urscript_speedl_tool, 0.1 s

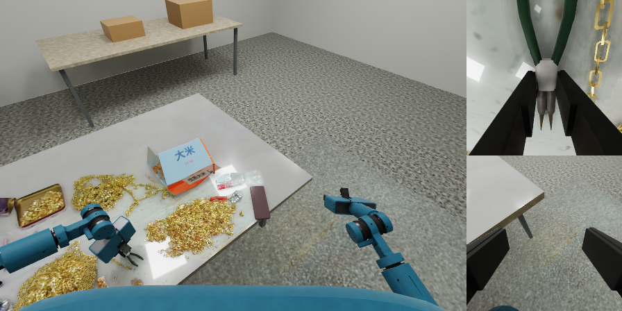R 424 769 521, 2 68 73, 100 3 -5, 72. L -429 900 356, 0 100 0, -47 0 -88, 18. Base. Camera 914, 0 71 71, 100 -1 0

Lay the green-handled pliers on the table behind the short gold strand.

speedl(in_tool([0.000, 0.000, 0.000, 0.00, 0.00, 0.00]), a=5) # right
rq_move(0) # right
speedl(in_tool([-0.002, -0.005, -0.081, 0.00, 0.00, -0.07]), a=5) # left
rq_move(212) # left
set_base([0.000, 0.000, 0.00])
